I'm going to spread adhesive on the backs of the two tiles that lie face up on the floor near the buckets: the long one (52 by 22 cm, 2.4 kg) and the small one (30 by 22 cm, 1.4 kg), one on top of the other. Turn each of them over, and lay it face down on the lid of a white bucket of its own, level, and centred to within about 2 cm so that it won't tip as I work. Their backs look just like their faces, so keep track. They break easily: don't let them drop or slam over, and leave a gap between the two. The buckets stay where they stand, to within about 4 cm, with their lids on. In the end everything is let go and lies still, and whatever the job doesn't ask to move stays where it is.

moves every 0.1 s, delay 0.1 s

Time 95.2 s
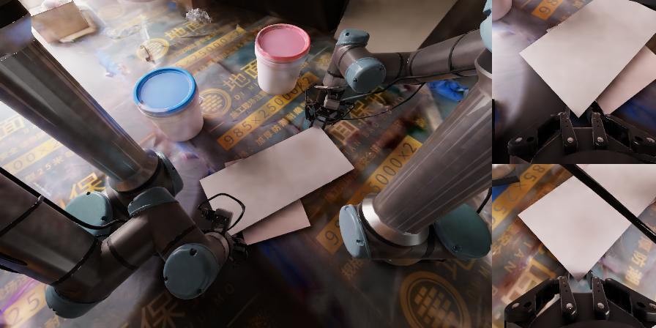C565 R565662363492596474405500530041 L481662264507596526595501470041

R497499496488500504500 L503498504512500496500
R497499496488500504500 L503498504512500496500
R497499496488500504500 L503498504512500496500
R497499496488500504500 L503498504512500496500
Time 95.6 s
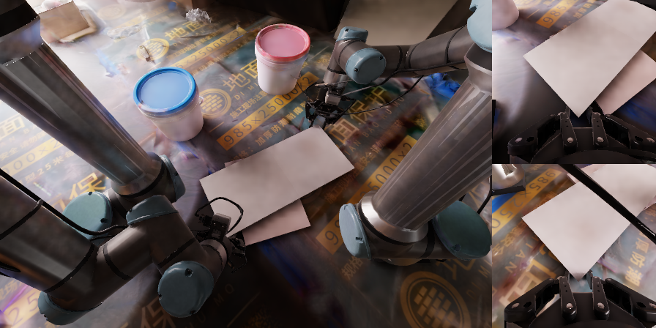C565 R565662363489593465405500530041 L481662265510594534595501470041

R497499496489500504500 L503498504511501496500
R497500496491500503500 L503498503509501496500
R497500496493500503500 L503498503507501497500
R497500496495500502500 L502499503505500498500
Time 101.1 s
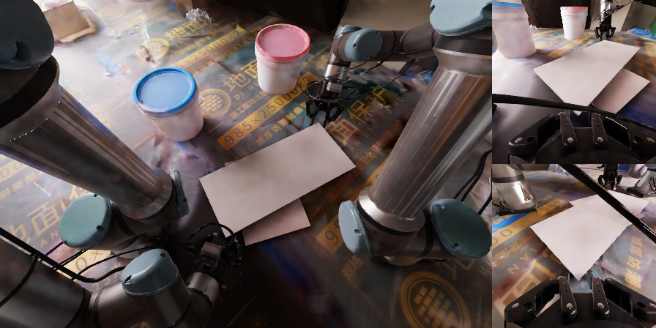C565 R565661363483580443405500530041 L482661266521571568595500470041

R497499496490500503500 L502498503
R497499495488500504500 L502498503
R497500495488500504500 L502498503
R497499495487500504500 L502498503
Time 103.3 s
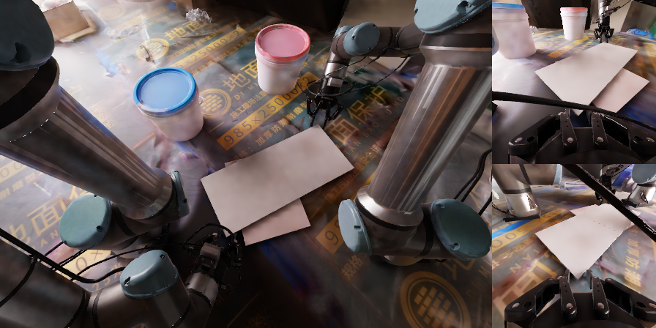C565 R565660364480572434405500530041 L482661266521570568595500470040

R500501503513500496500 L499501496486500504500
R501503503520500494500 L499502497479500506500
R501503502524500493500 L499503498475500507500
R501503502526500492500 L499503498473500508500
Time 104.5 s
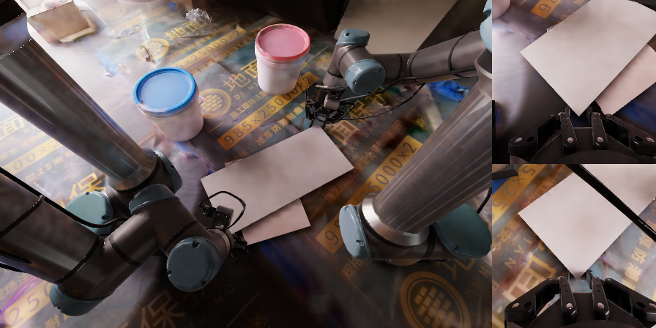C565 R565663365494598481405500530041 L481662265505598520595501470040

R500502501517500496500 L501502499483501504500
R500501500510500497500 L502501499489501502500
R501500500506500498500 L502500499493500501500
R501500500503500499500 L501500499496500500500
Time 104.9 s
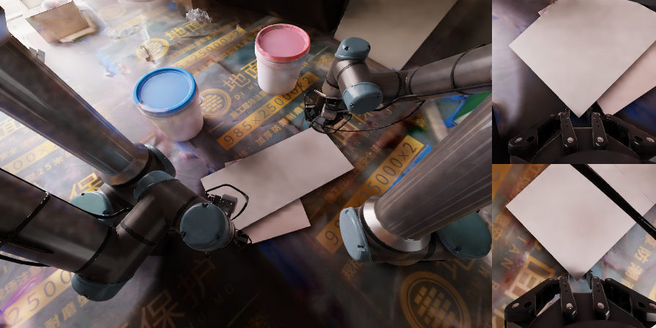C565 R565663365499600496405500530041 L481663265501600504595500470040

L501499498
L501499498
hold
hold
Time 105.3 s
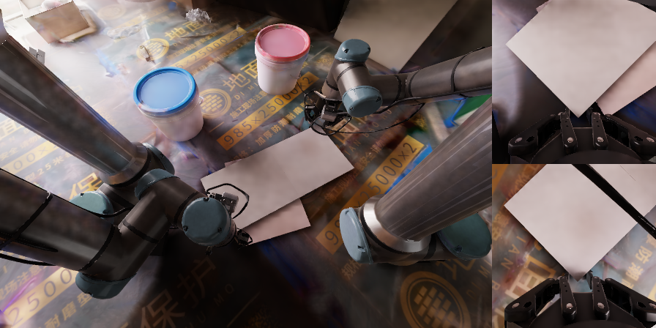C565 R566663365499600498405500530041 L481663264501600502595500470040

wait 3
L500500501
R500500498
R500500497 L500501502
R500499497 L500501502
R499500497 L500501502
R499501497 L500501502
R499501497499500500500 L500501502501500500500
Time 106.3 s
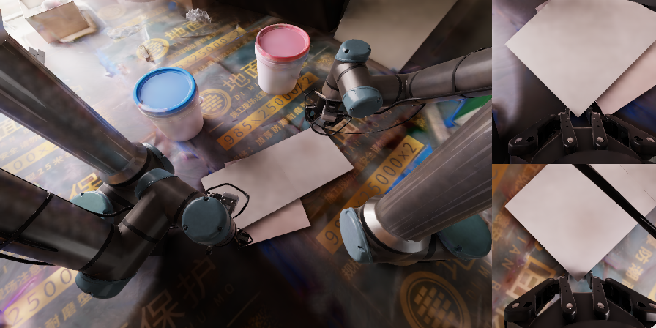C565 R566663365500600498405500531041 L481663265501600502595500470040

R498502496 L501500502
R498502496 L501500502
R497502495498500501500 L501500502502500500500
R497502495 L501500502
R497502495 L502499501
R497502495 L502499501
R497502496 L502499501
R497502496 L502499501
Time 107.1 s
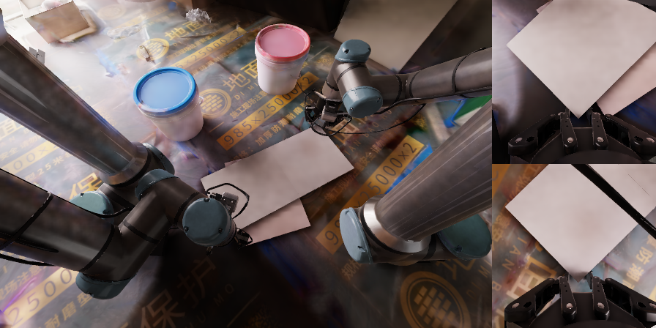C565 R566663364499600497405500531041 L481663265500600503595500470040

R497502496 L502499501
R497502496 L502499501
R497502496 L502499501
R497502496 L502499501
R497502496 L502499501
R497502496 L502499501
R497502496 L502499501
R497502496 L502499501
R497502495 L502499501
R496502495 L502499501
R496503495 L502499501
R496503495 L502499501
R496502495 L503499501502500499500
R496502495497500501500 L503499501
R496502495496500501500 L503498501503500498500
R496502495495500502500 L503498501504500498500
R496501495494500502500 L503498502505500498500
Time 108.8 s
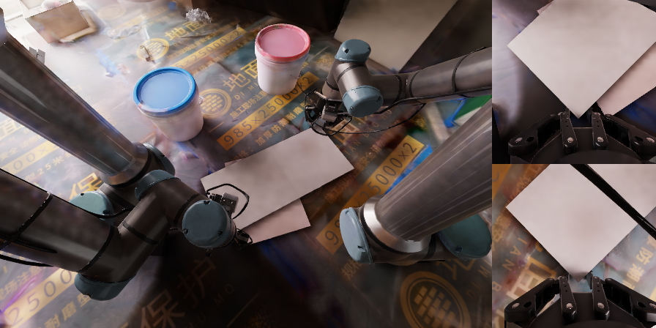C565 R566663364499600496405501531041 L481663265501600504595501469041

R496501496494500503500 L503498502506500498500
R496500496493500503500 L503498502506500497500
R496500496493500503500 L503497502506500497500
R496500496492500503500 L503497502507500497500
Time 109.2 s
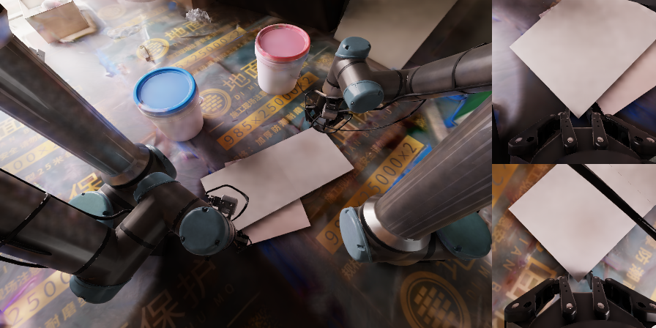C565 R566663364498600492405501531041 L481663265502600508595501469041

R496500495492500503500 L503497502507500497500
R496500495492500503500 L503498502507500497500
R496500495492500503500 L503498502507500497500
R496500495492500503500 L502498502508500497500
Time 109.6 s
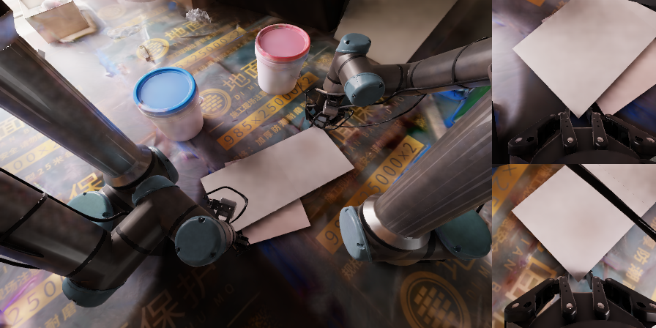C565 R566662364496599487405501531041 L481663265503599513595501469041

R496500495491500503500 L502498502508500497500
R496500495491500503500 L502498502509500497500
R496500495490500504500 L502497502509500496500
R497500495490500504500 L502497502509500496500
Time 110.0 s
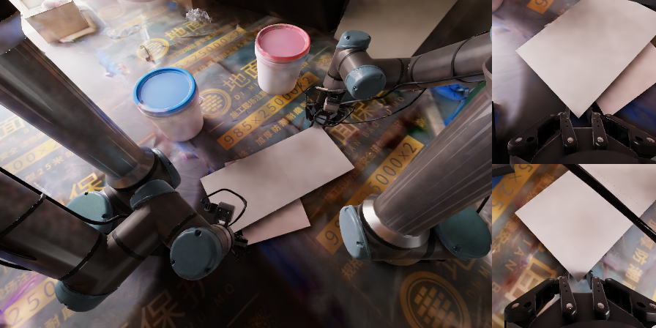C565 R566662364495598481405501531041 L481662265505598519595501469041

R497500495490500504500 L502497502509500496500
R497500496490500504500 L502498502509500496500
R496500496490500504500 L502498502509500496500
R496500496490500503500 L502498502510500497500
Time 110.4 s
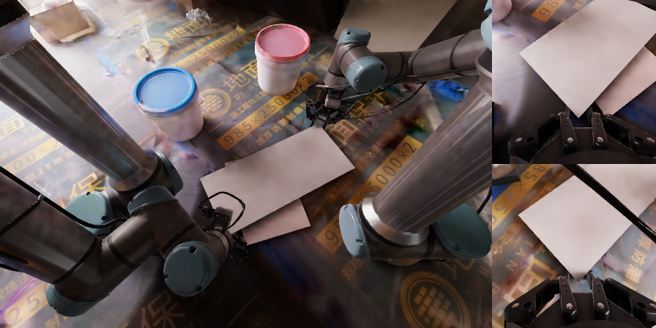C565 R566662364492596473405500531041 L481662265508596527595500470041

R497499496489500503500 L502498502510500497500
R497499496489500503500 L502497502510500497500
R497499496489500504500 L503497501510500496500
R497499496489500504500 L503497501510500496500
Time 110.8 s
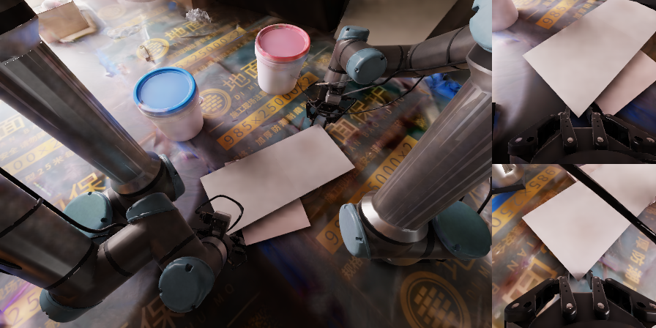C565 R565662364490594467405501530041 L481662266510594534595501470041

R497499496489500504500 L503497501510500496500
R497499496488500504500 L503497501511500496500
R497499496488500504500 L502497502511501496500
R497499496488501504500 L502497502511501496500
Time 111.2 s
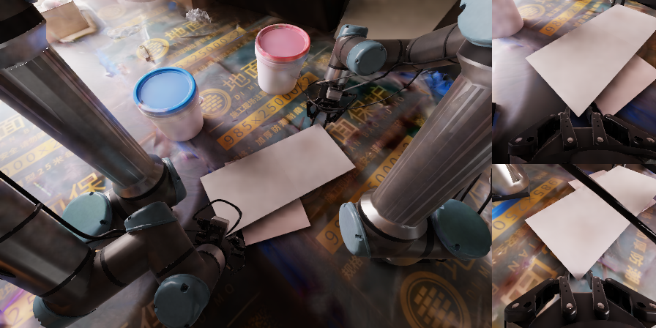C565 R565661364487590458405501530041 L481662266513590542595501470040

R497499496488501504500 L502497502511501496500
R497499496488501504500 L502497501512500496500
R497498496488500504500 L502497501512500496500
R497498496487500504500 L502497501512500496500
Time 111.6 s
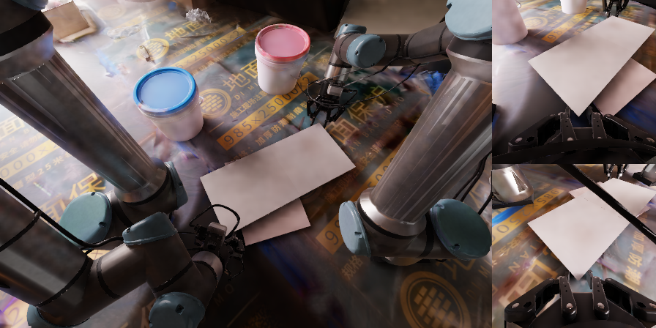C565 R565661363485586451405501531041 L482661266515586549595501470040

R497498496487500504500 L502497501512500496500
R497498496487500504500 L502497502512500496500
R497499496487500504500 L502498502512500496500
R497499496487501505500 L502498502512501496500
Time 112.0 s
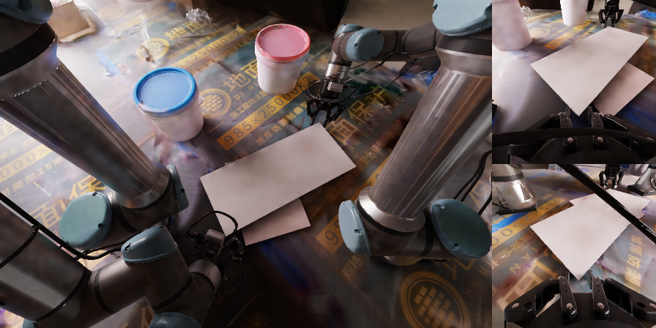C565 R565660363483580443405501530041 L482661267518580557595501470040

R497499496487501505500 L502498502513501496500
R497498496487501504500 L501497502512501496500
R497498496487501504500 L501497501512500496500
R497498496489500503500 L501497501510500496500
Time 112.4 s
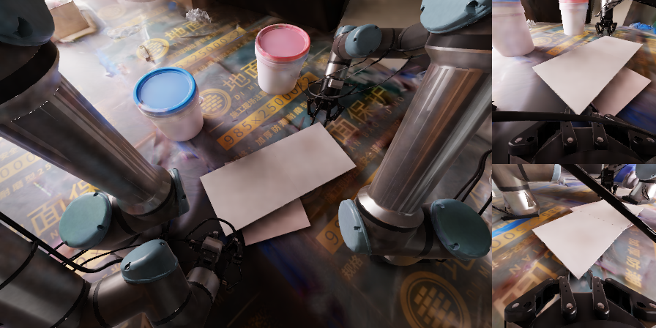C565 R565660363480574436405500530041 L482661267520574565595500470040

R497499496490500503500 L501498501509500497500
R497499497493500502500 L501498501506500498500
R497499497495500502500 L501499501504500499500
R498499497497500501500
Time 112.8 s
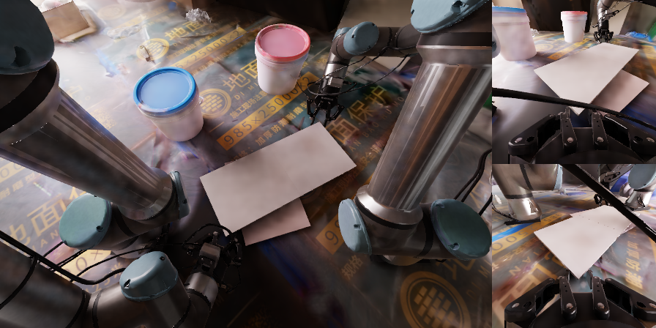C565 R565660362478568430405501530041 L482660267522568570595500470040

R498499497
R498500497
R498500497
R498500497
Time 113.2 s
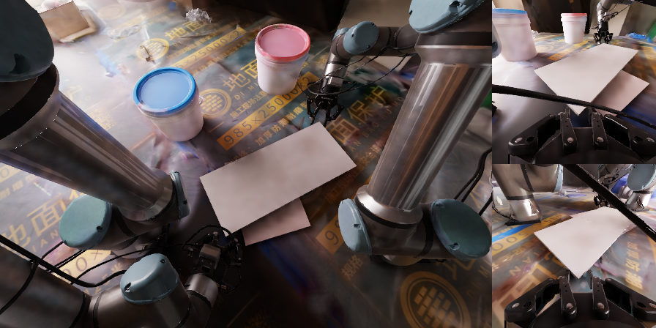C565 R565660362478567429405500530041 L482660267522567571595500470040

R498500497
R498500497
R498500498
R498500498
R498500498
R498499498
R498499497
R498499497 L501498501502501499500
R498499497 L501498501503501499500
R498499497 L501498501504501498500
R498498497 L501497501506501498500
R498498497 L501497501507500498500
R498498497 L501497501508500498500
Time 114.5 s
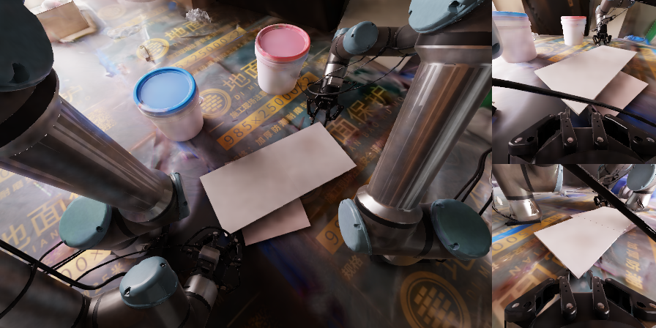C565 R565660362478567429405501530041 L482660267523565572595500470040

R498497498 L501497501508500498500
R498497498 L501498502509500497500
R498497498 L501498502509500497500
R498497498 L501498502509500497500
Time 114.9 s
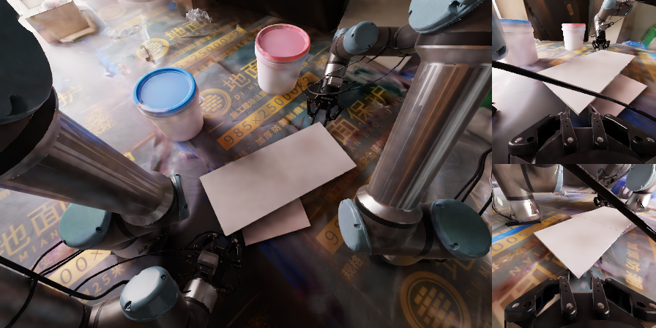C565 R565660362478567429405501530041 L482660268524560576595500470040

R498497498 L501498502509501497500
R498497498 L501497502509501497500
R498497498 L501498502509501497500
R498497498 L501498502509500497500
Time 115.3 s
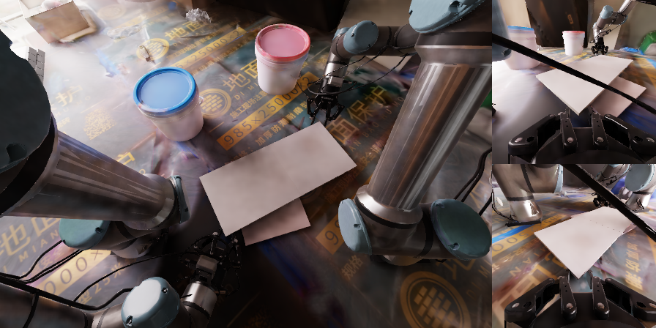C565 R565659362478567429405501530041 L482659268526554580595500470040

R498497498 L501498503508500498500
R498497498 L501498503508500498500
R498497498 L501498504507500498500
R498497498 L501499504506500498500
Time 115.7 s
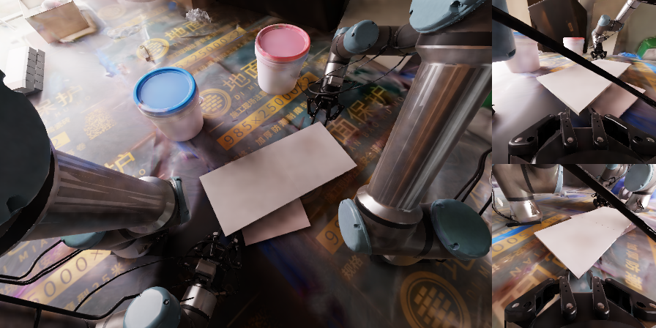C565 R565659362478567429405501530041 L482659269527547584595500470040

R498497499 L501499504505500499500
R498497499 L501499504503500499500
R498498499 L501499503
R498498499 L501499503
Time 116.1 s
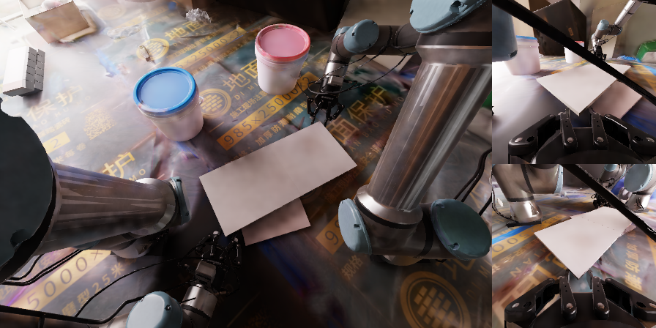C565 R565659362478567429405501530041 L483659269527544585595500470040

R498498498 L501499504
R498498498 L501500504
R498497498 L501500504
R498497498 L501500505
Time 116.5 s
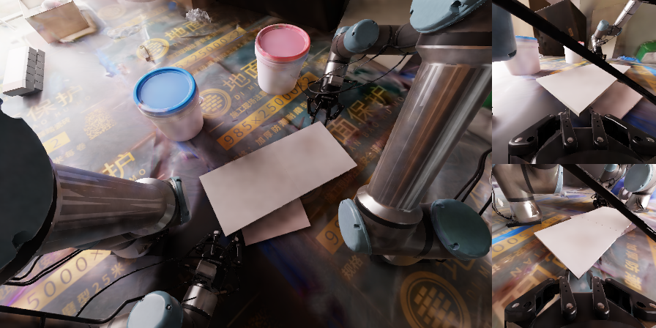C565 R565659362478567429405501530041 L483659270527544586595500470040

R498497498 L501500504
R498497498 L501500504
R498498498 L501499504
R498498498 L501499503
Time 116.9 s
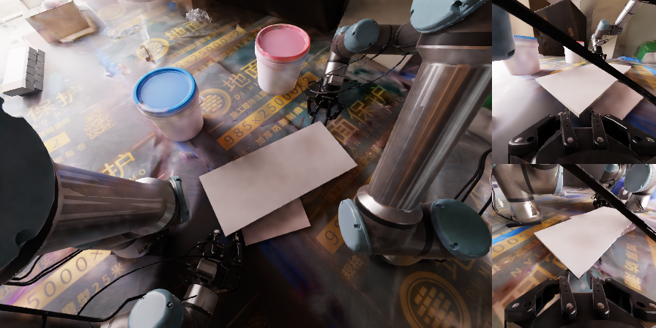C565 R565658362478567429405501530041 L483660271527544586595500470040

R498498499 L501499503
R498498499 L500499502
R498498499
R498498499
R498499498
R498499498
R498499498
R498499498
R498499498
R498499498
R498499498
R498499498
R498499498499501501500 L500499501499500501500
R498498498498501501500
R498498498496501502500 L500499500497500501500
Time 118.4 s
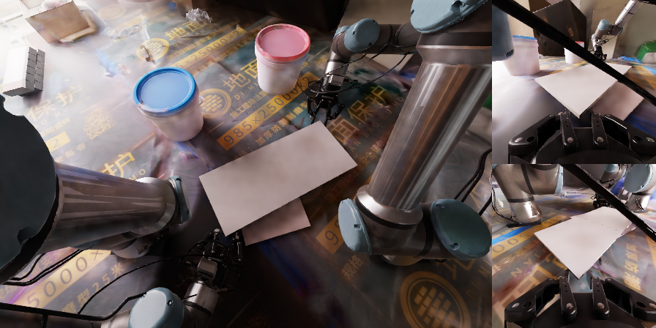C565 R565658362478567429405501530041 L483660271527544586595500470040

R498498497494501502500 L500500500495500502500
R498499498493500502500 L499500500494500502500
R498499498492500502500 L499500500493500502500
R498499498491500503500 L499500499493500502500
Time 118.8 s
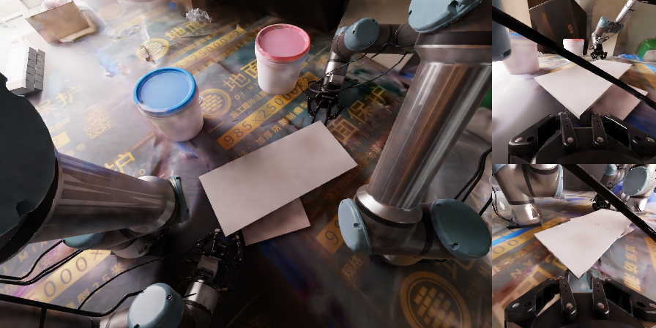C565 R565658362477564426405500530041 L483660271527548584595500470040

R498499498491500503500 L499500499492500502500
R498499498491500503500 L499500499492500503500
R498499498491500503500 L499500499491500503500
R498499497491500503500 L499500499491500503500
